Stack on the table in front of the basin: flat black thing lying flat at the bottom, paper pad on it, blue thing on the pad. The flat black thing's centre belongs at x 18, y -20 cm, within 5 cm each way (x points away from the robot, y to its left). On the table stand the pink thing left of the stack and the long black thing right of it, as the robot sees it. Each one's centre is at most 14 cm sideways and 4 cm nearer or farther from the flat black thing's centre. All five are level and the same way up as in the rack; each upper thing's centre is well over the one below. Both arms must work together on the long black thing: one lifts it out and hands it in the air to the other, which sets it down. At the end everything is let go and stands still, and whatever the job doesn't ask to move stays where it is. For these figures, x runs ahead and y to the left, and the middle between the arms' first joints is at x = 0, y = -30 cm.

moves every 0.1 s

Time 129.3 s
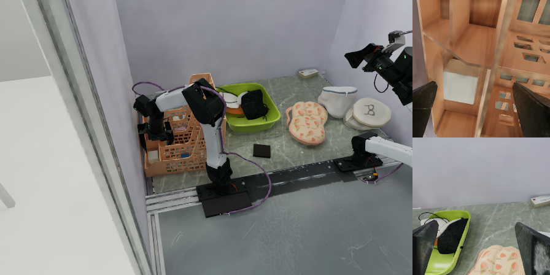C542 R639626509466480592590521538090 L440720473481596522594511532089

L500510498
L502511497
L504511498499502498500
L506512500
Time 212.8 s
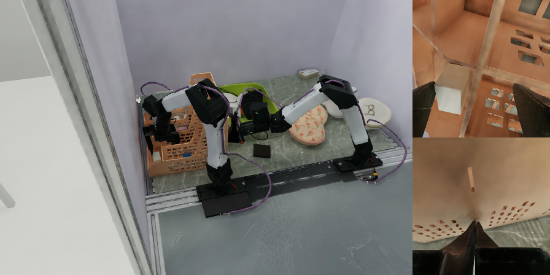C542 R513713478405532503502499600000 L446722471477597512590516541090

L504498499
L502498499
hold
hold
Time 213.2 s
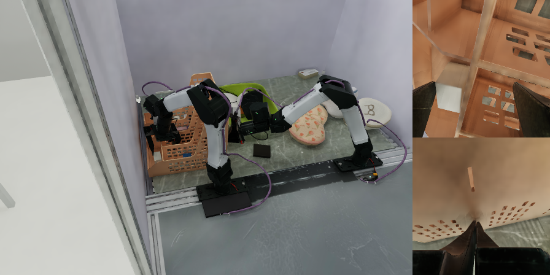C542 R513713478405532503502499600000 L447722471476596512589517541090

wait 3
L500499499
L499497499
L499495499
L499492499
L500490500
L501489500
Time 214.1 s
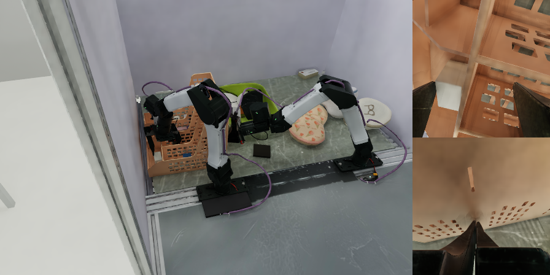C542 R513713478405532503502499600000 L448722471477597511590516541090

L503489502
L504490503
L504491504
L505494503
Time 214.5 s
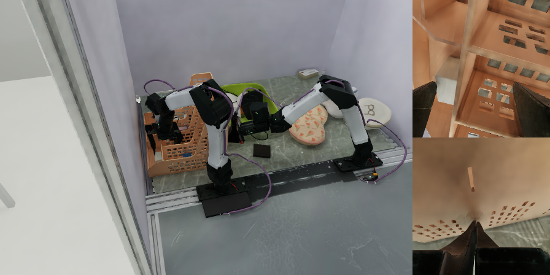C542 R513713478405532503502499600000 L449720471477597512590517541090

L506497502
L506499501
L505501500
L504502498
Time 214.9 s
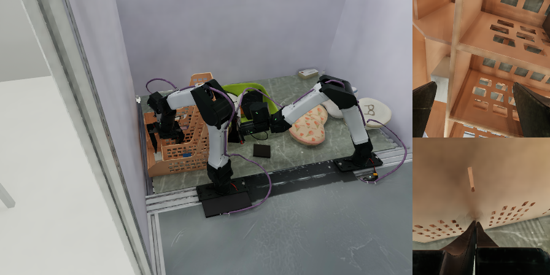C542 R513713478405532503502499600000 L451719472476596512590517541090

L502501498
hold
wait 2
L503500499
L506499499
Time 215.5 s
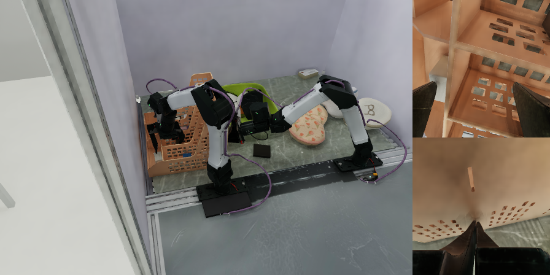C542 R513713478405532503502499600000 L451719472476596512590517541090

L508500499
L509501499
L507504498
L505505498
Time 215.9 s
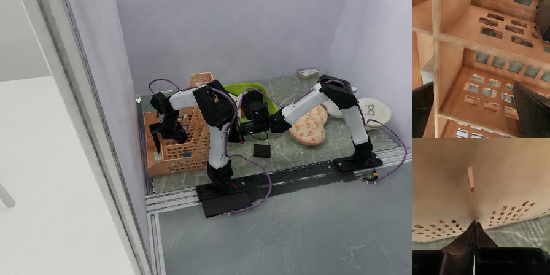C542 R513713478405532503503499600000 L454720471477597512590517541090

L502506499
L499506501
L499506501
L499507501
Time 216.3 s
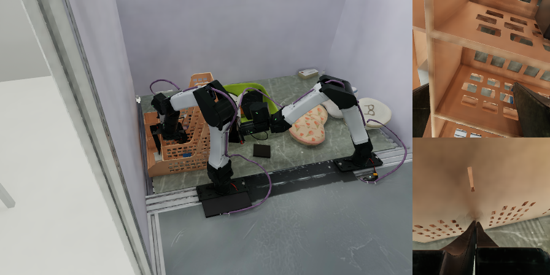C542 R513713478405532503503499600000 L454720471476596511590517541090

L497507501
L496507500
L494507500
L492507500
L491507501
L489507500
L488507500
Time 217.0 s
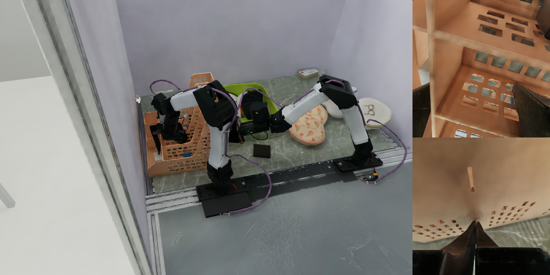C542 R513713478405532503503499600000 L454720471476596511589518541090

L487507500
L487504501
L488501502
L488497502
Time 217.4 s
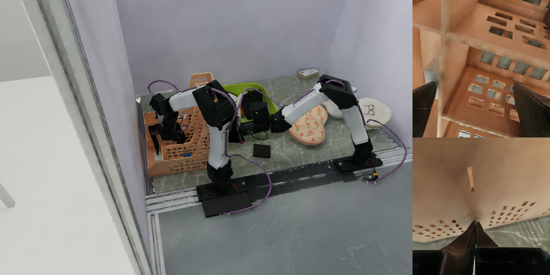C542 R513713478405532503503499600000 L452720470475596511589518542090

L488494503
L491492503
L493493503
L497497502
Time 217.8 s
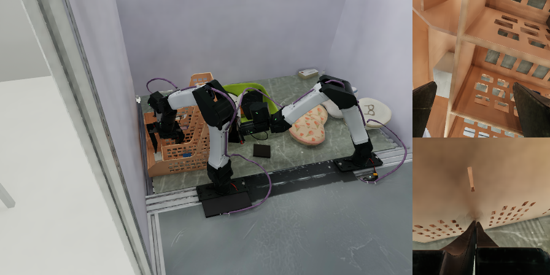C542 R513713478405532503503499600000 L451718471475596511589518543090

L499500503
L499502504
L499504505
L498503504
L498503503
L498503503
L498503503
L498503503
L498503504
L498503504
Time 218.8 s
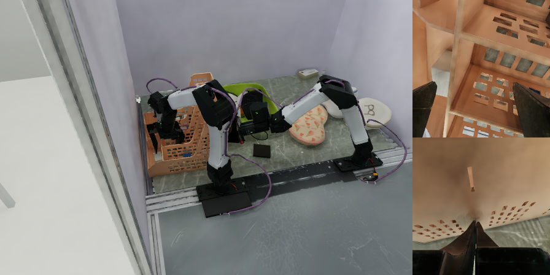C542 R513713478405532503503499600000 L451719470476596511589518542090

L498503503
L497501503
L496498503
L496497503
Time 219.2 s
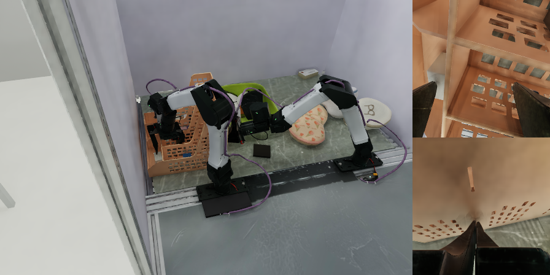C542 R513713478405532503503499600000 L451719471477597511589516542090

L497498503
L498499502
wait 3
L501501500
L503503500
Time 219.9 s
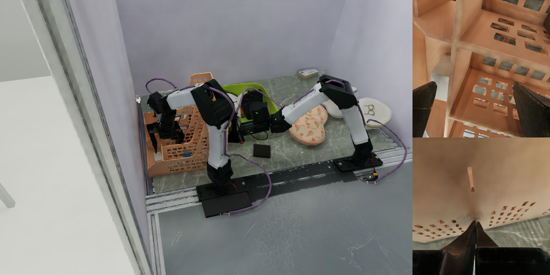C542 R513713478405532503503499600000 L451719472476596512590517541090

L503503500
L503504499
L504506498
L505508498
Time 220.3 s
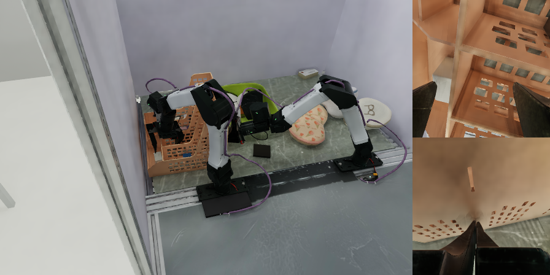C542 R513713478405532503502499600000 L450719472475596513589517541090

L503509497
L502510495
L499510494
L496508492
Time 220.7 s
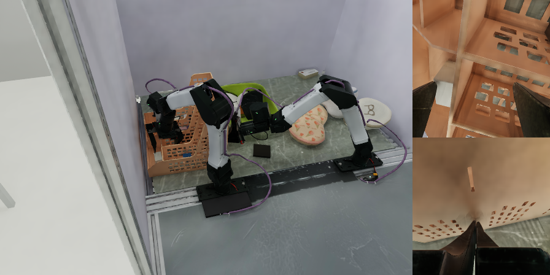C542 R513713478405532503503499600000 L449720473475596513589518541090

L494506493
L492504493
L490504493
L489503493
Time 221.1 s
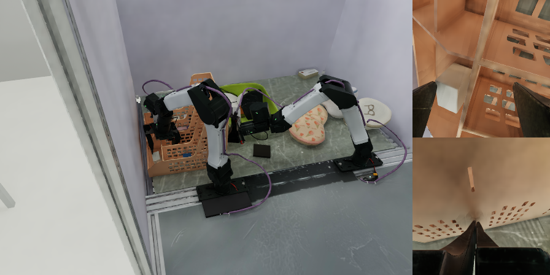C542 R513713478405532503503499600000 L446721472475596512589518541090

L490503494
L492503495
L496501497
L499500498
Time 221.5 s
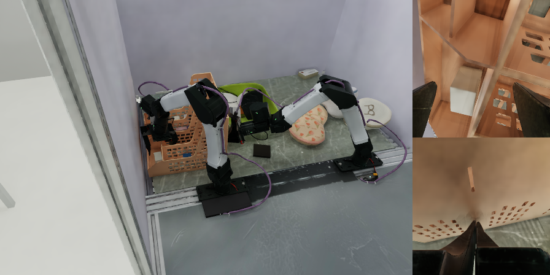C542 R513713478405532503503499600000 L444721471476596512590517541090

L501500498
L501500498
L501500498
L501500498
L500500498
L501500498
L500500498
L501500498
L501500498
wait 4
L502498499
L502495499500501499500
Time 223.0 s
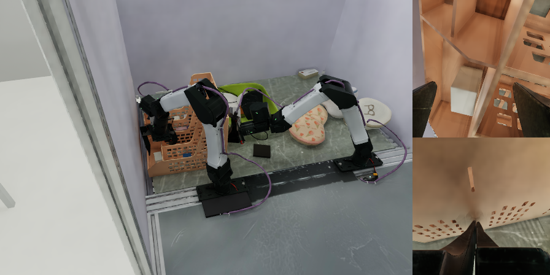C542 R513713478405532503503499600000 L444722471476596512590517541090

L504489500501502498500
L505482501502503498500
L506473502503504497500
L508465502504505496500
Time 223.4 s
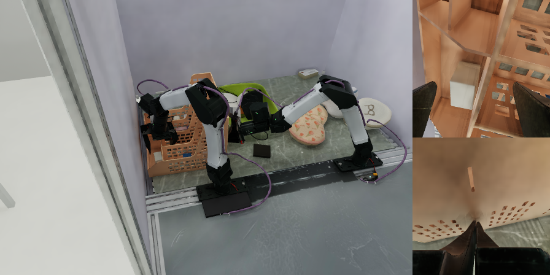C542 R513713478405532503503499600000 L445718471480597513591514539090

L512459499504507493500
L517456495504509491500
L525463482503512489500
L531470471503515488500
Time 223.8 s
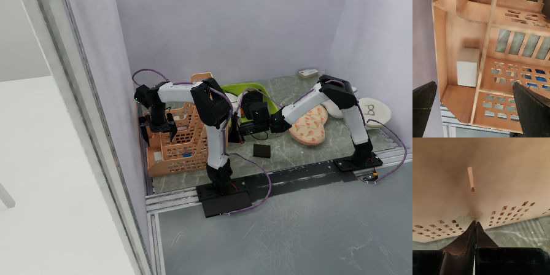C542 R513713478405532503503499600000 L446707469486597519594507533090

L528482474502512490500
L526494473501512493500
L524506474500513495500
L520510477500510496500
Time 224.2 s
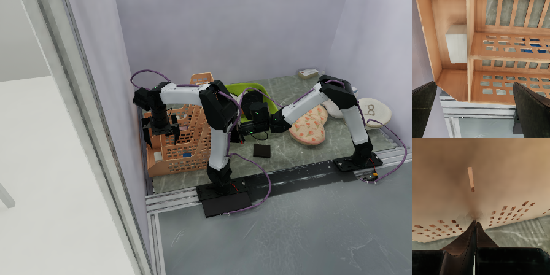C542 R513713478405532503503499600000 L452704461493597522597501524090

L516515481499508499500
L512517488500507501500
L510518492500505501500
L505517495501503502500
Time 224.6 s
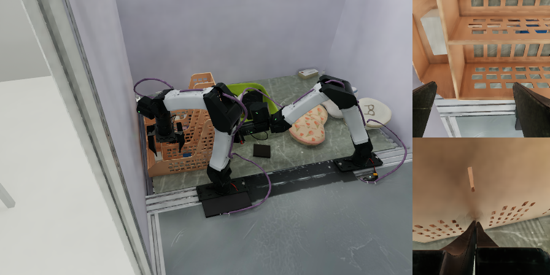C542 R513713478405532503503499600000 L456709456496598520598500519090

L500514499502502504500
L500514500501501504500
L500511500501501503500
L499510501
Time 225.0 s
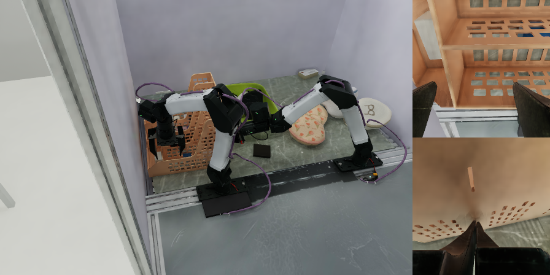C542 R513713478405532503503499600000 L456712456495598521598501518090

L499510501
L501512500
L501511500
L501510499
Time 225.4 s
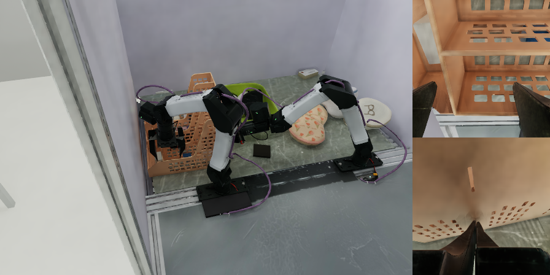C542 R513713478405532503503499600000 L456714456494598521598502518090

L501507500
L502506499
L502506499
L503505499
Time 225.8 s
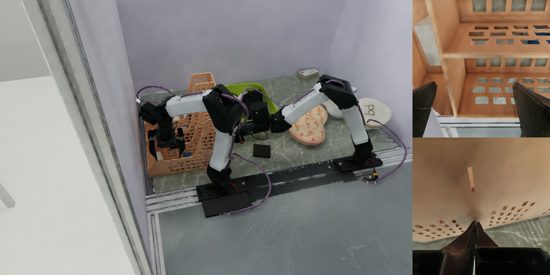C542 R513713478405532503503499600000 L456715456493597522598503518090

L503505499
L503505499
L503504499
L501502499
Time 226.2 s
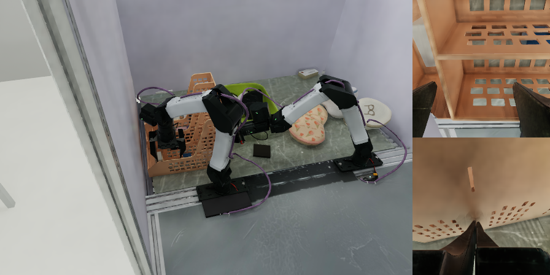C542 R513713478405532503503499600000 L457716456494598521598502518090

hold
hold
hold
L500503500500501500500
L501508500500502500500
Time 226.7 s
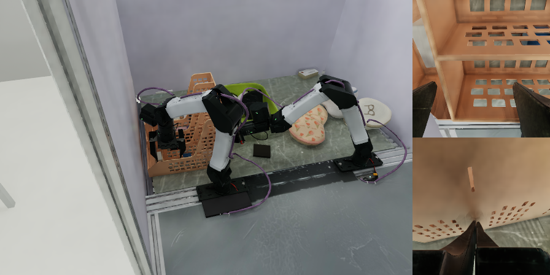C542 R513713478405532503503499600000 L456716456494597521598503518090

L501511499500503500500
L500512500500503500500
L499509501500503501500
L498507503
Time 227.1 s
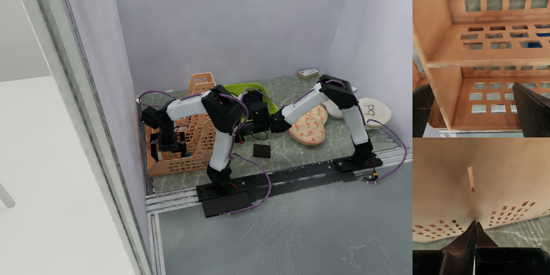C542 R513713478405532503503499600000 L457719455494597521599503515090

L498506504500505500500
L498504505500506499500
L499503506499509499500
L499503507498510498500
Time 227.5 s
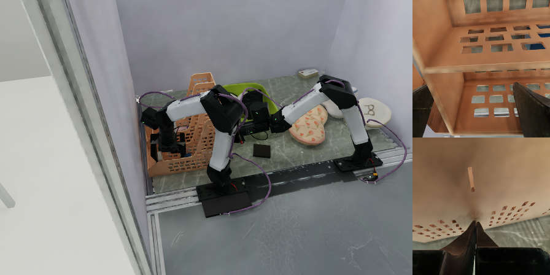C542 R513713478405532503503499600000 L457720456494598521599504510090

L498502508498511499500
L495500508498511499500
L492498508498511499500
L490497508498511499500
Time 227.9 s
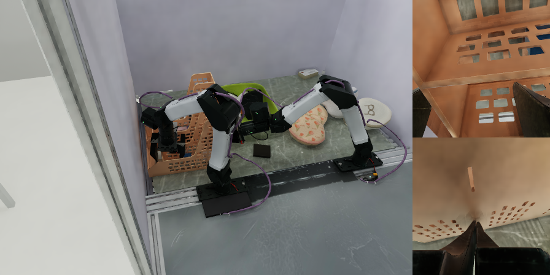C542 R513713478405532503503499600000 L455721457496598520600504501090

L490497507498511499500
L492498506497511499500
L492498505497510499500
L492498505497510498500
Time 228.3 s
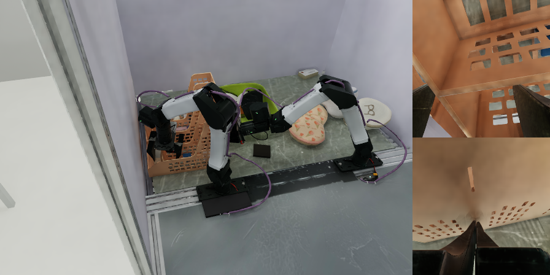C542 R513713478405532503503499600000 L452721458497598519600505492090

L492498505497509498500
L493498504497508498500
L496498503498506498500
L499498502498504498500
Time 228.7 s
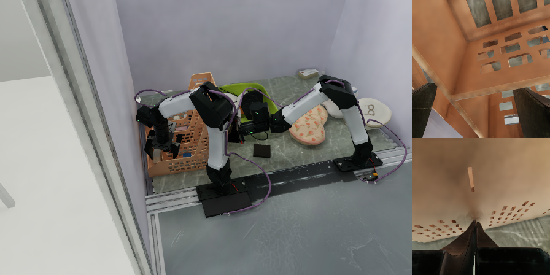C542 R513713478405532503503499600000 L450721459498598518599505485090

L501498502499503498500
L501498502499502498500
L501498502
L501498502
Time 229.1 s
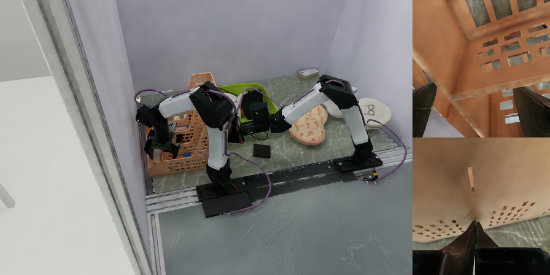C542 R513713478405532503503499600000 L450721459498598517599505484090

L501499502
hold
hold
hold
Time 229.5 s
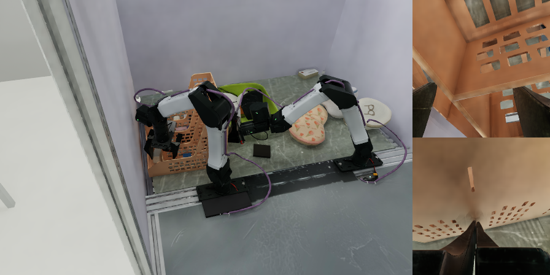C542 R513713478405532503503499600000 L450721459500599517599503483090

hold
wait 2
L500498500500499500500
L500496499501497500500
L500490498501495500500
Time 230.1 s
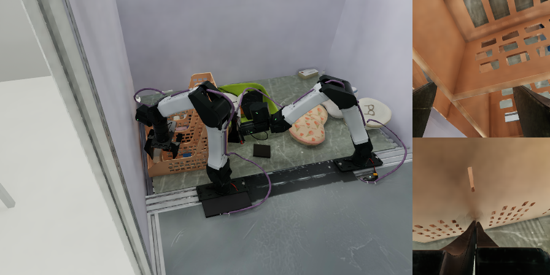C542 R513713478405532503503499600000 L450720459500599516599503483090

L500485498502492500500
L500477499503488500500
L501470501504484500500
L502463506505480500500
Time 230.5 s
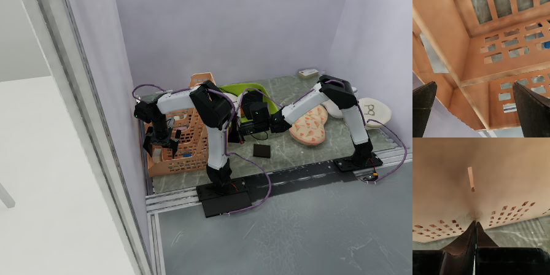C542 R513713478405532503503499600000 L450716460499599517599503490090

L504459511506477499500
L504466516505476499500
L506475519504478498500
L507485516503482498500
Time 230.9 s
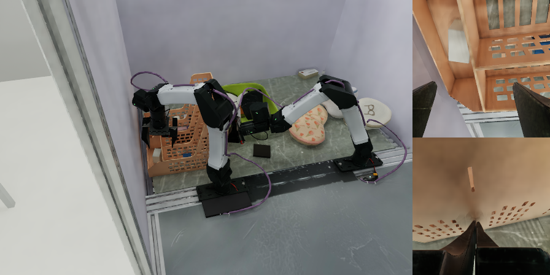C542 R513713478405532503503499600000 L449706465495598521600504507090

L505492514502484498500
L502497511501486499500
L500499512501488500500
L498499509500490501500
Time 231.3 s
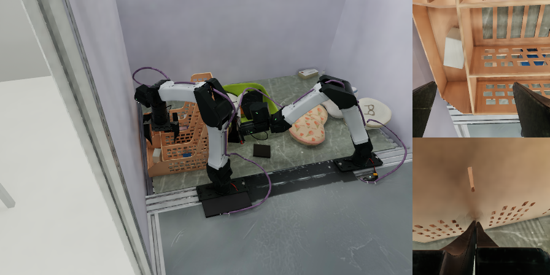C542 R513713478405532503503499600000 L450705469495598522599502516090

L496499508500491501500
L494499508500491502500
L494499508500492502500
L495499507500492502500
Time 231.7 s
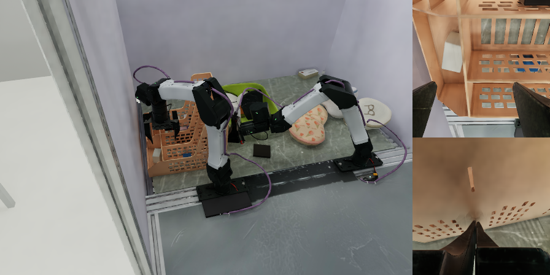C542 R513713478405532503503499600000 L450705471495598521598501521090

L494498506500493503500
L494498504500494503500
L494499503500495503500
L494499502501495503500
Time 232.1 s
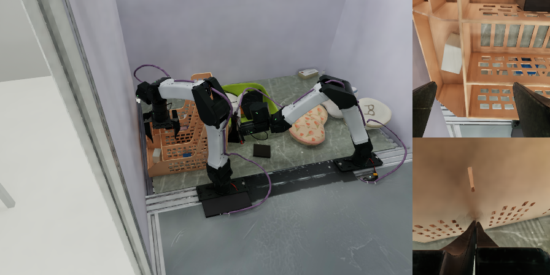C542 R513713478405532503503499600000 L450704472494598520597501523090

L494499501501496502500
L494499501501496502500
L494499502501496503500
L494499502501497503500
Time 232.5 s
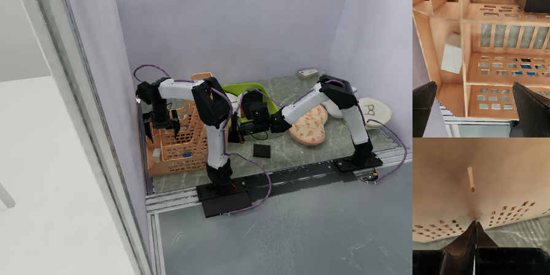C542 R513713478405532503503499600000 L450704472493598520597502525090

L494499501501498502500
L496499501
L498500500
hold
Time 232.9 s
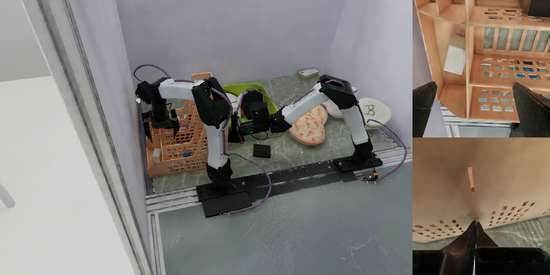C542 R513713478405532503503499600000 L449704473491597521597503526090

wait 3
L501500501499502500500
L502501503499504500500
L504502507499509500500
L507504510498514499500
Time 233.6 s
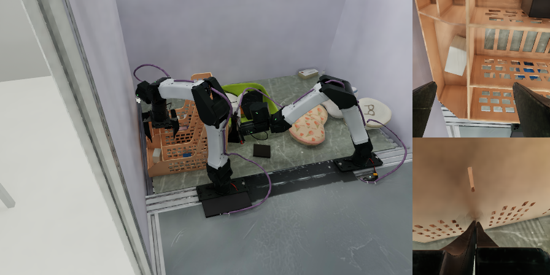C542 R513713478405532503503499600000 L449705474492597521597503524090

L509509514498519499500
L510514515497521499500
L509519512498518499500
L507521508499514499500
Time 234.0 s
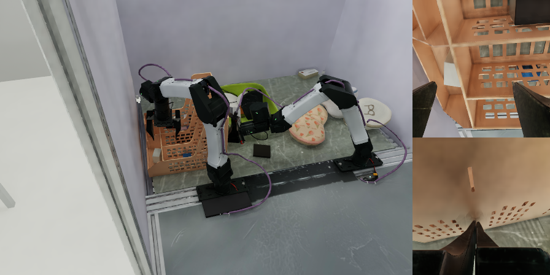C542 R513713478405532503503499600000 L451707478494598520599504509090

L505519504500509499500
L506520500499507498500
L506519500499505498500
L507519500499505498500
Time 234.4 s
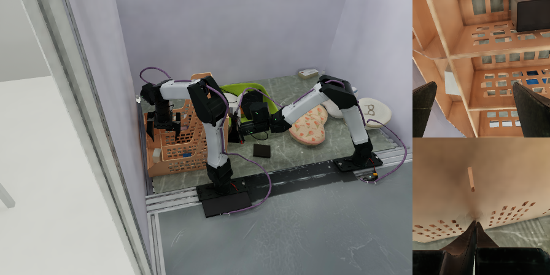C542 R513713478405532503503499600000 L450711478494598520600505506090

L508517500499504497500
L508516500499504498500
L508516499499504498500
L509515498499504497500
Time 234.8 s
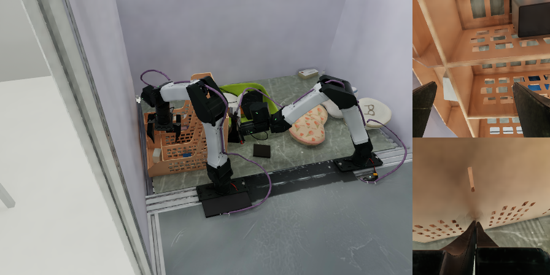C542 R513713478405532503503499600000 L450714479494598520600505506090

L508514498499504497500
L507512499499504497500
L508511498499504497500
L509511497499504497500
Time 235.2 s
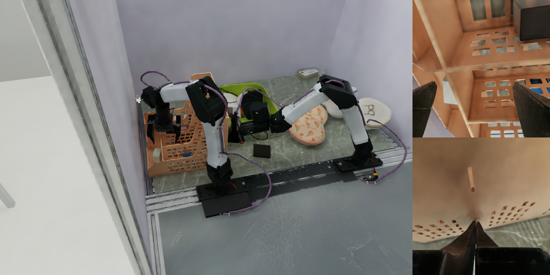C542 R513713478405532503503499600000 L450715479494598520600505505090

L510510497499504497500
L509509497499504497500
L509508497499503497500
L508506498499503497500
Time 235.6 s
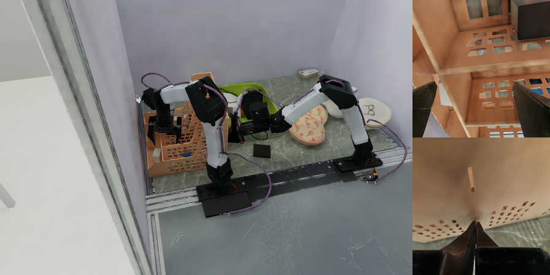C542 R513713478405532503503499600000 L451717478495598519600504504090

L506504500500502498500
L504501501
L503501500
hold
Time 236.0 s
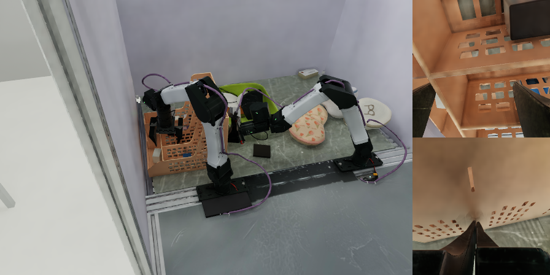C542 R513713478405532503503499600000 L452717478497598519600503502090

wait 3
L500502500
L499505500
L499507500
L499508501
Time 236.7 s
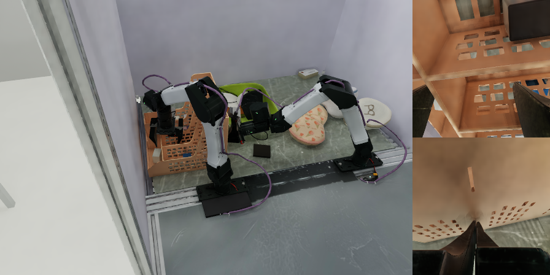C542 R513713478405532503503499600000 L453718478497598520600502502090

L498508501
L498507501
L498505499500498500500
L498504498500497500500
